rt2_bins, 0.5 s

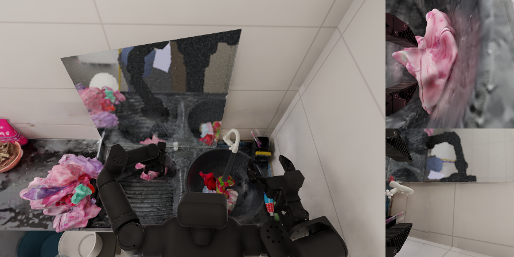R 268 -232 481, 95 12 -28, 13 -99 1, 105. L 438 257 -124, 3 27 -96, -9 -96 -27, 65. Camera -102 47 1264, 53 -2 -85, -1 -100 2

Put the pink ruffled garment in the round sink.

0 128 128 128 128 128 128 0 128 129 128 128 128 128 197
